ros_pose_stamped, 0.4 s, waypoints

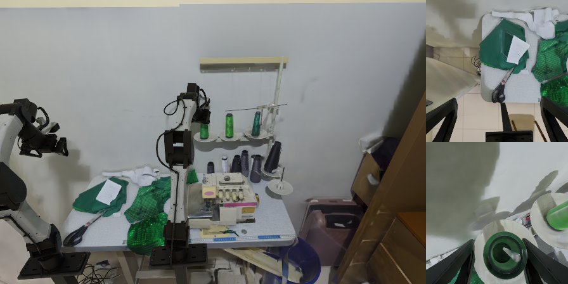R 530 -337 391, 64 -30 -71, -43 -91 0, 54. L 273 265 396, 44 -1 -90, -1 -100 1, 98. Camera -509 -311 886, 86 -6 -51, -8 -100 -1
right_pose: {position: {x: 0.5302, y: -0.3371, z: 0.3906}, orientation: {x: 0.903, y: -0.201, z: 0.371, w: 0.084}}
right_gripper: {position: 0.0543}
left_pose: {position: {x: 0.2734, y: 0.2647, z: 0.3959}, orientation: {x: 0.974, y: -0.002, z: 0.226, w: 0.004}}
left_gripper: {position: 0.0982}

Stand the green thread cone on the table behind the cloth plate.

right_pose: {position: {x: 0.5285, y: -0.3408, z: 0.3881}, orientation: {x: 0.905, y: -0.198, z: 0.367, w: 0.085}}
right_gripper: {position: 0.0330}
